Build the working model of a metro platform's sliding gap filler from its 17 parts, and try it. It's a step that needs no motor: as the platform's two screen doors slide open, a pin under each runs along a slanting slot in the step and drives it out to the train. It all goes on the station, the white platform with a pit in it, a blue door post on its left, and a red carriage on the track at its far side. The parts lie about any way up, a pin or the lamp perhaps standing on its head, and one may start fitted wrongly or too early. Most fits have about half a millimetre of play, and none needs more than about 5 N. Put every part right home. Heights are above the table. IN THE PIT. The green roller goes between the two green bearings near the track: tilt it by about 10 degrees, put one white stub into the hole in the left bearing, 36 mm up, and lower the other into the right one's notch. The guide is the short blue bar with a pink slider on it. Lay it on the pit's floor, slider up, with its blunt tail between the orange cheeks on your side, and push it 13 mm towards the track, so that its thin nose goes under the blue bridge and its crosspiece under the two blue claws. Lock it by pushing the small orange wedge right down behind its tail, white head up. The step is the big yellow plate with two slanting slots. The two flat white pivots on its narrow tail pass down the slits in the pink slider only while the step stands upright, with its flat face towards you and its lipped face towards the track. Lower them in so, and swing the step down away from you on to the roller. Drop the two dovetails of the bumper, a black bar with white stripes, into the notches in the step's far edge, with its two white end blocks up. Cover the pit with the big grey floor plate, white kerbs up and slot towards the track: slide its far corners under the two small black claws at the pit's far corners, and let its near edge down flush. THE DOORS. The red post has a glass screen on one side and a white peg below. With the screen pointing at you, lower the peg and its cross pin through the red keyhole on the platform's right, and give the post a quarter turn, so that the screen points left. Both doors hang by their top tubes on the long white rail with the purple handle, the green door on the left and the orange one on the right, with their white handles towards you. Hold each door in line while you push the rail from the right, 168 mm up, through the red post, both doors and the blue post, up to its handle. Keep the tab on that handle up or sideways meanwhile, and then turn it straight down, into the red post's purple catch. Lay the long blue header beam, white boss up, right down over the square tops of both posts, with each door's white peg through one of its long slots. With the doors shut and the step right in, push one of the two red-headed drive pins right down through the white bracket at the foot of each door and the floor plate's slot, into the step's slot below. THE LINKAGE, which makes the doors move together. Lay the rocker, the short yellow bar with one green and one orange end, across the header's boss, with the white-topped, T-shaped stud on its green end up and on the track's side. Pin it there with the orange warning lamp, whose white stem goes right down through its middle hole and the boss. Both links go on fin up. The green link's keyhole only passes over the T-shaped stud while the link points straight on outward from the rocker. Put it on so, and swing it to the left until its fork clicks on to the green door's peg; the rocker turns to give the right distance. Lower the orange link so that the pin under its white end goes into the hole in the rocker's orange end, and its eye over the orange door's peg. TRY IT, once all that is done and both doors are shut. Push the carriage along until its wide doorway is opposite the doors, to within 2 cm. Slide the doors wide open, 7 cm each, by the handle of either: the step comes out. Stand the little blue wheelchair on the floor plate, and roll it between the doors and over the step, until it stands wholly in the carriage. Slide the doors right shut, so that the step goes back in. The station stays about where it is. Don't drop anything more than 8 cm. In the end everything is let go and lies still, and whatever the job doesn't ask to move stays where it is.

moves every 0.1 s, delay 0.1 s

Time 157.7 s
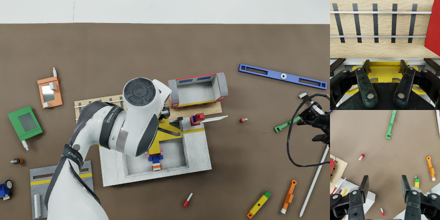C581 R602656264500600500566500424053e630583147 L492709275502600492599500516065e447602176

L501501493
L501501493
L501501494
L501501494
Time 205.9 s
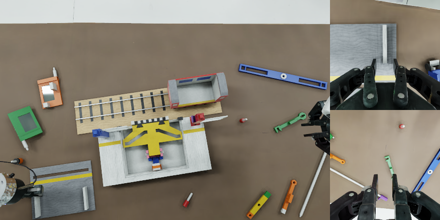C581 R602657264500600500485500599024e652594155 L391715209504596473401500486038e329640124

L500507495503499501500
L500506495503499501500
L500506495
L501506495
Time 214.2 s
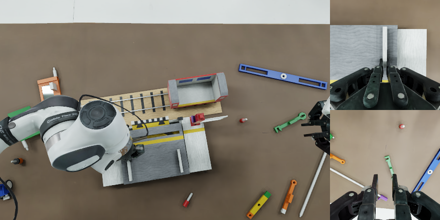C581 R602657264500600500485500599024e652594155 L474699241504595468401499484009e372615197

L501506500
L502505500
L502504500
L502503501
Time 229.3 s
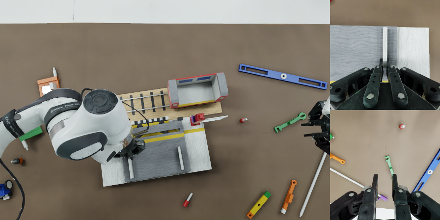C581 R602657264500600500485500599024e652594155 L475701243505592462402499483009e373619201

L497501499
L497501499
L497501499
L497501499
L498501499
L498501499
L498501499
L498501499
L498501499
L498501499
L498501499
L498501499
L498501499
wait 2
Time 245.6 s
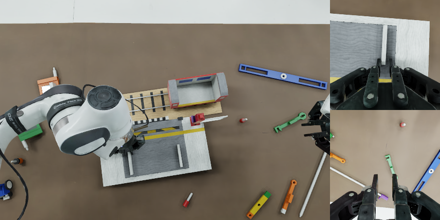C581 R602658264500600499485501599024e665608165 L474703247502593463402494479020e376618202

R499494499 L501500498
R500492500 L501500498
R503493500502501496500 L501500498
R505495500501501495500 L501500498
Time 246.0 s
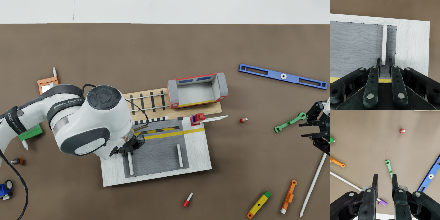C581 R601657264495600499484500599024e672619171 L474703247502593463402494480020e376618202

R505497500501501495500 L501500498
R505500501500501495500 L501500498
R504501502500501496500 L501500498
R503501501500501497500 L501500498
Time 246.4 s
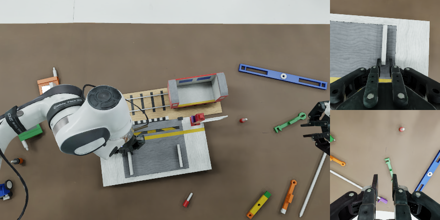C581 R601656263497600500484500599024e671618171 L474703247502593463402494480020e376618202

R503502502 L501500498
R503502502 L501500498
R503502502
R502501501
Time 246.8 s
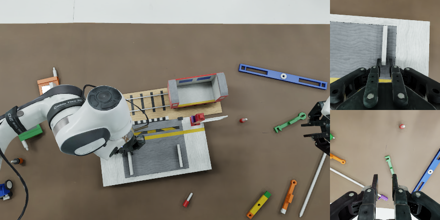C581 R602657264501600500485500599024e670617171 L474703246502593463402494480020e376618202

hold
hold
hold
R497500499
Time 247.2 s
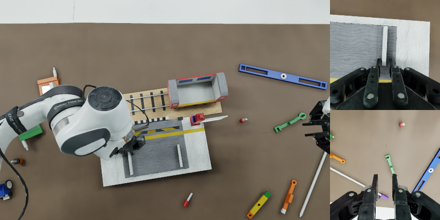C581 R603657264501600500486500599024e670616171 L474703246502593463402494480020e376618202

R497500499
R497501498
R498501498
R498501497
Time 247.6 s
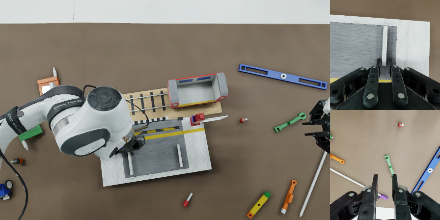C581 R603656264500600501486499599024e670616171 L474703246502593463402494480020e376618202

R487501499499492500515 L501490501
R477501501499485500515 L503480502
R457502504499474500514 L498463507500498501500
R440502508499465500500 L492447512501496502500
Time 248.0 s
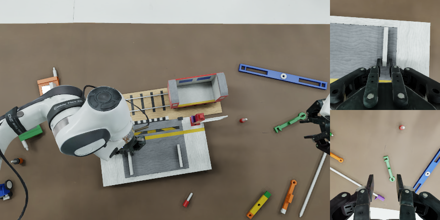C581 R599657264500600501474499596039e668616173 L475701245503593463402495480020e375618201

R428502511499459500500 L470442513504487506500
R424501515499456500500 L450443511508480509500
R425500518500455499500 L431447505510473512500e467461442
R428499521500454499500 L420452498512470514500e463460430
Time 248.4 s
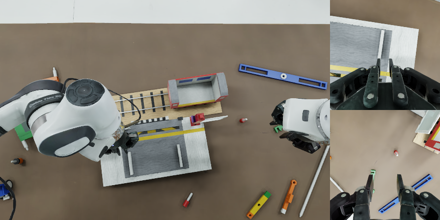C581 R577658265498600499434499575039e661617185 L466686249506594467407494465020e369614193

R430499522501454498500 L416457492512467515500
R432499522501454498500 L418461490512467514500
R432499522501455497500 L420464490511466514500
R432499521501455497500 L422465491511466513500
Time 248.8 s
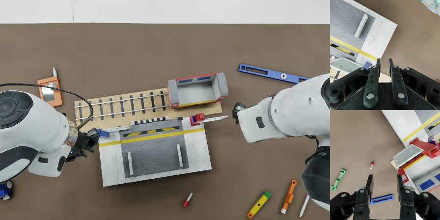C581 R557658268497600499409498541039e650618196 L444674247506598479422492438020e357607175

R437499519501458496500 L424466492511466511500
R442499517501462496500 L425466493511467510500e481497436
R457507514501471496500 L432470495510470508500
R470515513500478497500 L440473495509473506500
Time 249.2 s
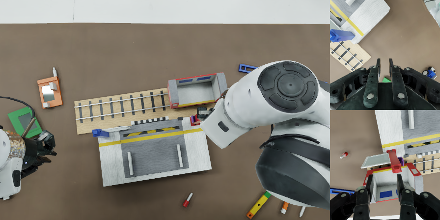C581 R535658272497600500400497495039e634619206 L419662245503600493452495413020e350604152

R485522510500488497500 L456479496507480504500
R495526508500494497500 L468485496505485503500
R498520506 L482492498503492502500
R497515505 L491497499501496503500
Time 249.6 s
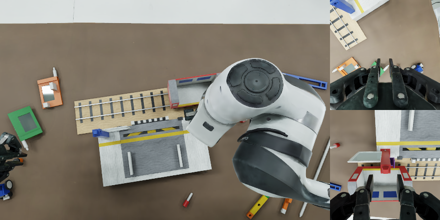C581 R533663274500600500401500485039e629620208 L408657244502600499467500406020e347605142

R495511503 L496499500501498503500
R494509502 L498500500500499503500
R494509502 L498499500500499503500
R494509502 L497499501
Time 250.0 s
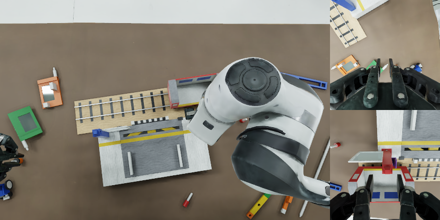C581 R533664274501600500401501485039e629621208 L407657243502600499470500405020e347606140

R493508501 L498498501
R493507499
R495505499 L501498501
R498501499 L501498501
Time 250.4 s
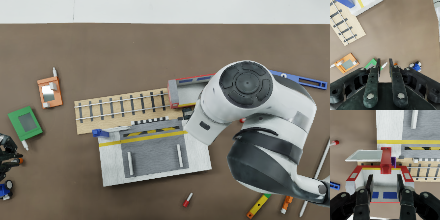C581 R532666275501600501401501483039e628622210 L406657243499600500470499405020e347606141

R500498499 L500498501
R501496499 L499498501
R502495499 L499498502
R503496499 L499499502
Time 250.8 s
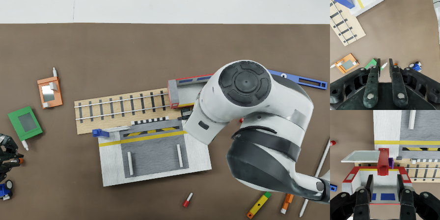C581 R531666275499600500401500483039e628624210 L407657243500600500470500405020e346606141

R503498500
R503499501
R503500501
R502500501
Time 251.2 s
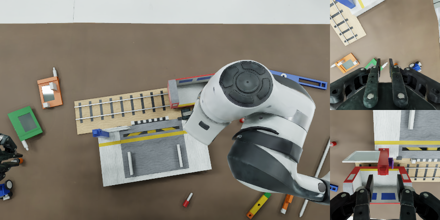C581 R531666274500600500401500484039e628624210 L406656243500600500470500405020e346606142

hold
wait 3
R501512500
R501524501500499500500
R501532500
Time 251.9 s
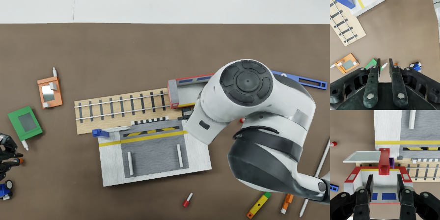C581 R532666275500600500401500484039e628624210 L407657243500600499470500405020e346606142

R499537499
R497533498
R497527498500499503500
R497517498500499503500
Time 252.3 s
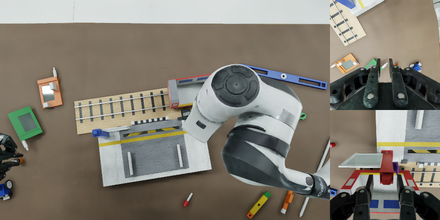C581 R533676275503600499401502483039e629626211 L407657243500600499470500405020e346606142

R497510498501500503500
R497506499
R497505499
R497504498
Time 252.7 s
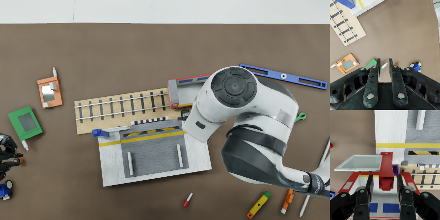C581 R532677275502600499401502483039e630627212 L407657243500600499470500405020e346606142

R498504498
R499504498
R499503499
R499502499
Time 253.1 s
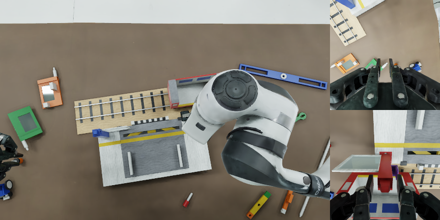C581 R532678275501600500401501483039e631627211 L407657243500600499470500405020e346606142

hold
hold
hold
hold
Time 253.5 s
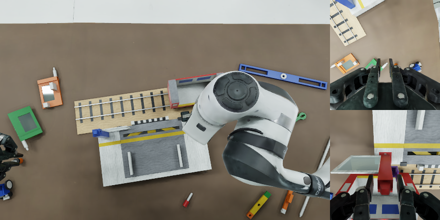C581 R532679275500600500401500483039e632628211 L407657243500600499470500405020e346606142

hold
hold
R500500500499500500462
R500500500499500500462
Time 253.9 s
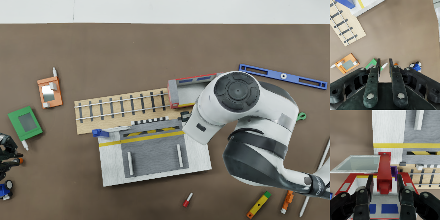C581 R532678274500600500401500483037e632628211 L407657243500600499470500405020e346606142

R500500500499500500464
R500500500499500500477
R500500500499500500477
R500500500499500500477
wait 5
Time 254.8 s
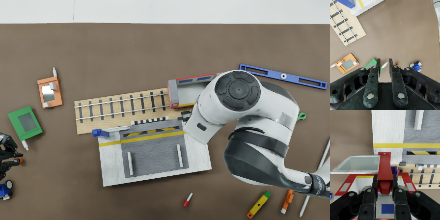C581 R532678275499600500401499484023e632629212 L406657244500600499470499405020e346606142

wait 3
R500500500500503499490
R500500500500507499490
R500500500501511499490
R500501499501513499490
R500501499501515499490
R500501499501516499490
